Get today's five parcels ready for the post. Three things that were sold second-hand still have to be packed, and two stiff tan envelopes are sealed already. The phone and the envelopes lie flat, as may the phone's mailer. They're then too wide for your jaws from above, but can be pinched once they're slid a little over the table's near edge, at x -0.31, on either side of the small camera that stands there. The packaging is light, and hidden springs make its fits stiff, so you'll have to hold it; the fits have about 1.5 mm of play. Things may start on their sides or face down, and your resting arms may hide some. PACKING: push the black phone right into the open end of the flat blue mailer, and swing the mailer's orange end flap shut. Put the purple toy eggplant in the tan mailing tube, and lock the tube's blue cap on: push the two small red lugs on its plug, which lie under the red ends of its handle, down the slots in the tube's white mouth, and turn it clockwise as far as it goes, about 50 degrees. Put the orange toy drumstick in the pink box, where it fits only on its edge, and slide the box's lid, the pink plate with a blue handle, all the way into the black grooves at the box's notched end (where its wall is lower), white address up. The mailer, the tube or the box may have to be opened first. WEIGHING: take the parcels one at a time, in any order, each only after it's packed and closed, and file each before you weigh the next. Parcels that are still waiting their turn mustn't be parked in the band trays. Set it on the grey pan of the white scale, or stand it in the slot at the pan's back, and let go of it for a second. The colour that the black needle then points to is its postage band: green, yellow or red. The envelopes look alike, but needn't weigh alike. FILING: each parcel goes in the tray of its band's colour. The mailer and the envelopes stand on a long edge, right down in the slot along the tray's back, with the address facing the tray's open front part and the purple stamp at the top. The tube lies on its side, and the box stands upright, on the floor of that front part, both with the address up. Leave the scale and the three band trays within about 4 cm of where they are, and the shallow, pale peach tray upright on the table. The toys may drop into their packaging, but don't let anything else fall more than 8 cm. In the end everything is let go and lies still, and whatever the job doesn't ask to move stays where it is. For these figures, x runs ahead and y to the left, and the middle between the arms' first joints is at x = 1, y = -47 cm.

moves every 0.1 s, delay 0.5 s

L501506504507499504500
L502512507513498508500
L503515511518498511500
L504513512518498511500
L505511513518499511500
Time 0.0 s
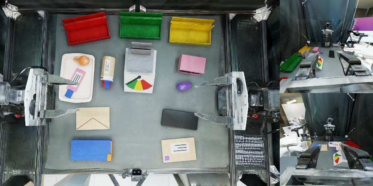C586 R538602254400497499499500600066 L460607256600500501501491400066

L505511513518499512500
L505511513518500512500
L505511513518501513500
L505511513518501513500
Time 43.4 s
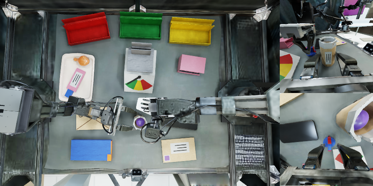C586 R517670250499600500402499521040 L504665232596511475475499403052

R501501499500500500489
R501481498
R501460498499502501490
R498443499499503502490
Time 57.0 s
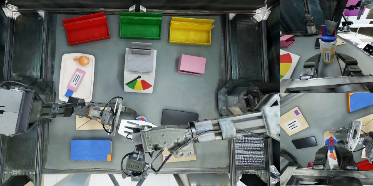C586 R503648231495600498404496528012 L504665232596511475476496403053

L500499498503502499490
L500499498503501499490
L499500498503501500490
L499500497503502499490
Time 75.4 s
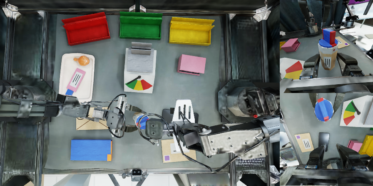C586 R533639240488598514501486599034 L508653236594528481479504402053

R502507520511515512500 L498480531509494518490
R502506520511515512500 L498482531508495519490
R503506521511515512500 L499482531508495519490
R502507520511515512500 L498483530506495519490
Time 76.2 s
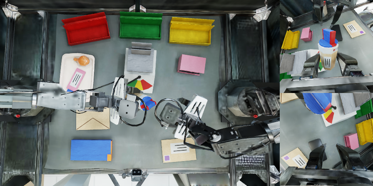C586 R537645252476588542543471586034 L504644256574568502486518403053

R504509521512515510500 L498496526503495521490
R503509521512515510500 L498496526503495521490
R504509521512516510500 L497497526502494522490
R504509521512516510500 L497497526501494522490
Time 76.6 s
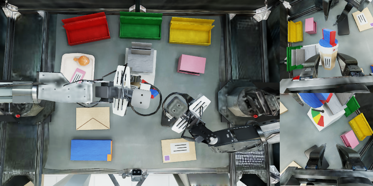C586 R538649258475579556563470571034 L502640266555583510487520403053

R504508520511516510500 L497497526500494521490
R505509521511516509500 L497498526500494521490
R506509521512516509500 L496498525499493521490
R506509523512517509500 L497506522499494518490
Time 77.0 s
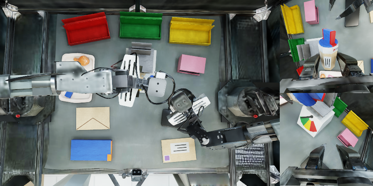C586 R540653264479569570580472553034 L501639274530594515488520403053

R505508522512516510500 L497513519499495514490
R504507522511517511500 L498508511500498508490
R503507521511517511500 L499501506500499503490
R503507521511516510500 L500497502
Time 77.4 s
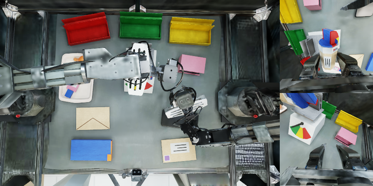C586 R542657269486558580592477532034 L500640282503599516490516402053

R503506520510515510500 L501495501
R502503515507511507500 L501495502
R500503510505507505500 L501495502
R499505508504505504500 L500497501
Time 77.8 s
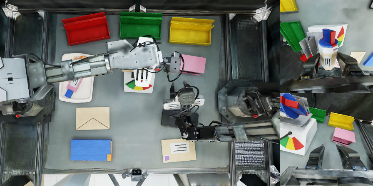C586 R544661275498546589599486510034 L498644288487598514494513401053

R499505507504504503500
R499505507503503503500
R499504507503503503500
R499505507503503503500
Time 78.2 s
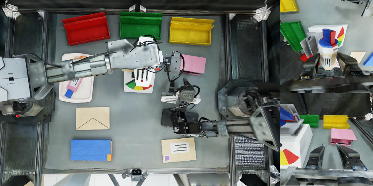C586 R546665280508538592600496493034 L499644288487598514493513401053

R499503506502503502500
R499500505502502502500
R499498504
R499498504
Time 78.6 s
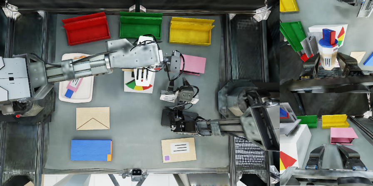C586 R546667281511536593599499488034 L499643288487598514494513401053

R498497504
R498497504
R499497503
R499498502
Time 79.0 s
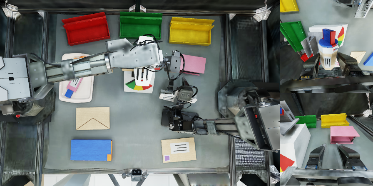C586 R546669282513535593599500486034 L499643288487598514493513401053

hold
hold
hold
hold
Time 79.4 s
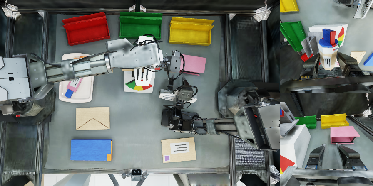C586 R546669283513534593599501486034 L499643288487598514493513401053

L502506501
L504512502500499500490
L504517502
L503519502500498501490
L501519502
L499519502
L498514501500499501514
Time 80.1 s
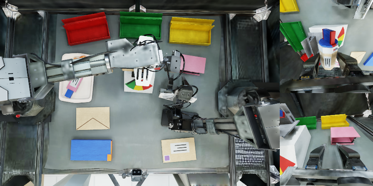C586 R546669283513534593599501486034 L499643288487598514493513401053

L497511502500499501509
L497508500499499501505
L497506500
L498505501
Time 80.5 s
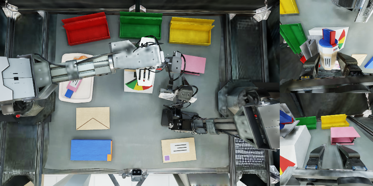C586 R546669283513534593599501486034 L501647289488598514494514401053

L497505500
L498499500
L499492500
L499486500
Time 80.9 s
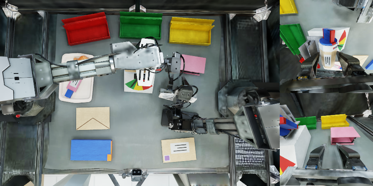C586 R546669283513534593599501486034 L501649289488598514494514401062

L502483500
L502486500
L502492500
L502495500
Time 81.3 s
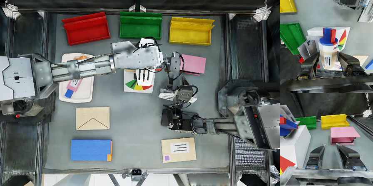C586 R546669283513534593599501486034 L500650289487598514494513401061

L502495501
L502496500
L502495501
L502497501
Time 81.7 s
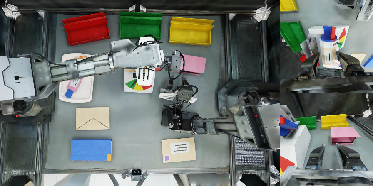C586 R546669283513534593599501486034 L499646289486598514495513401061

L501497500
hold
hold
hold
hold
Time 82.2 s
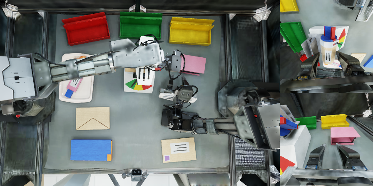C586 R546669283513534593599501486034 L500646289487598514495513401061

L499498500497501493504
L497496499495502486500
L496492500494502481500
L495492500493502479500
L495494499492502479500
L495495498492502480500
L495499498494501487500
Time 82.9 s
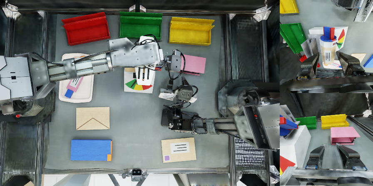C586 R546669283513534593599501486034 L500645289491599512494511401064

L497501498497500494500
L498504497
L499504496
L498503497
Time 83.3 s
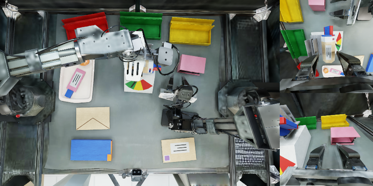C586 R546669283513534593599501486034 L499642289517598503493505400065

L498503497
L499502497
L500502498
L500501499
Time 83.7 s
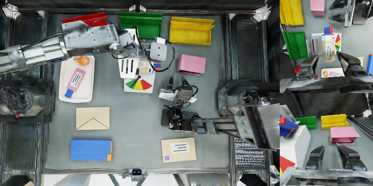C586 R546669283513534593599501486034 L499641289525597500493502400065

L500500498
hold
R503504509500500499500
R507508518499501498500
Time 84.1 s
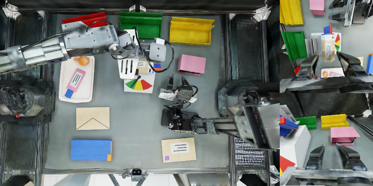C586 R546669283513534593599501486034 L498642289525597500493502400065

R508509523
R508509523
R507509521 L502507499
R506510519 L503515498499501500500
R505508512501499497500 L503513498
R504505506501499497500 L501511498
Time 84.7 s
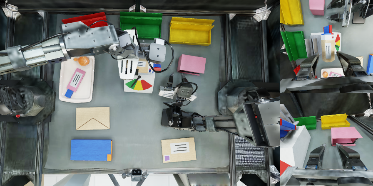C586 R546670286514535593599502485034 L498642289525597500493501400065

R504504502500499497500 L500509499
R504504501 L500509499
R504504501500500497466 L500509499500500502476
R504504500500499497466 L500508499500500502476
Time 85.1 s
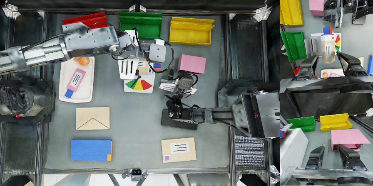C586 R547671293514535593599502484034 L499643289527596500493501400065

R502503500500500498481 L500505500500500501486
R502501501 L499503500500500501490
R502502500 L499501500500500501490
R502502500 L500501500500500501490
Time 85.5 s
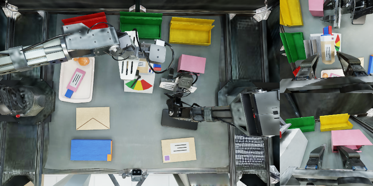C586 R547672294514535593599502485027 L499644289527596499493501400060

R501493499 L499487500
R501483498 L500473500
R500477497 L496461506
R499474496 L493455511500499497490
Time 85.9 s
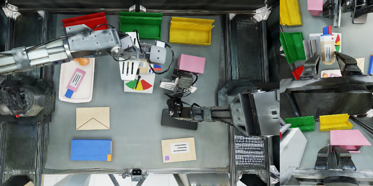C586 R548672294514534593599501485005 L499645289526597499492501400051

R498478496 L492457512500498496490
R497484497 L489454519501498496490
R496490497 L487452522501498496490
R497492498 L486451523501498496490
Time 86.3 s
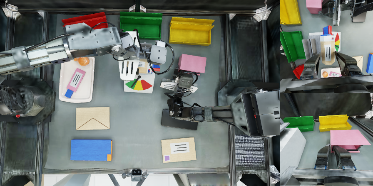C586 R549671294515535592599498484005 L498643288522597498491500400051

R497493498 L489453528501498496490
R496493498 L492455533501498496490
R497493498 L494460533501498496490
R497494498 L503480535500497497490
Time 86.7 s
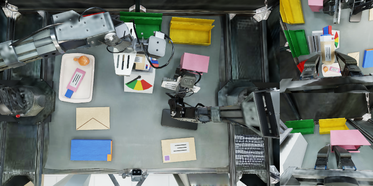C586 R549666294516535592599498483005 L495633291521598497492499400051

R498497499 L510498538500497498490
L513506537
L512513533
L512519531500498498490
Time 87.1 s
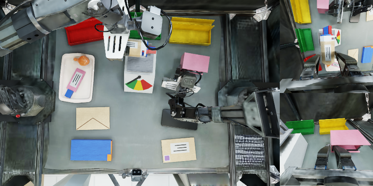C586 R549665294516535592599499484005 L491620299523597498493500400051

L511521529
L510523529
L507524529
L506525528
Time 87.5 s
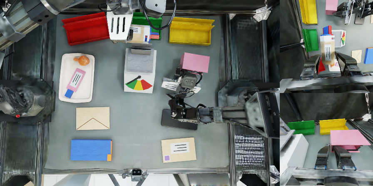C586 R549664293515535593599500484005 L494621310524597498495499400051

L503525528
L500528527
L498526524
L497517518
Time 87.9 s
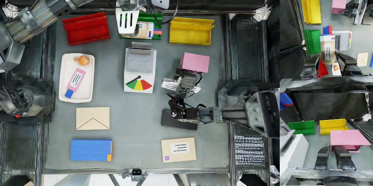C586 R548664293515535593599500484005 L498631318523597497495498400051

L495513516
L496510515
L495511515
L495508514
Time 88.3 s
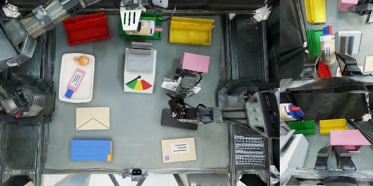C586 R548664293515535593599500484005 L499642326524597498495499400051

L495506512
L496504510
L496502509
L496502510
